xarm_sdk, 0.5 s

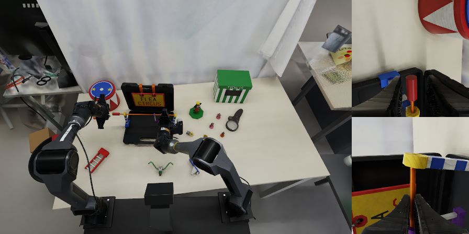R 426 -7 135, 94 -7 -35, -35 2 -94, 5. L 432 291 172, 49 -5 -87, 87 -7 50, 28. Camera -112 -33 950, 54 -3 -84, -5 -100 0
right.set_servo_cartesian([426.2, -7.0, 134.8, -110.4, -0.4, -93.9])
right.set_gripper_position(41)
left.set_servo_cartesian([432.1, 291.2, 171.9, 150.3, 0.6, 85.1])
left.set_gripper_position(239)

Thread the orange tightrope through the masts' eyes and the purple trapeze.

right.set_servo_cartesian([425.2, -20.2, 132.6, -110.7, 0.1, -94.1])
right.set_gripper_position(0)
left.set_servo_cartesian([430.8, 293.5, 170.0, 150.8, 0.3, 85.5])
left.set_gripper_position(248)
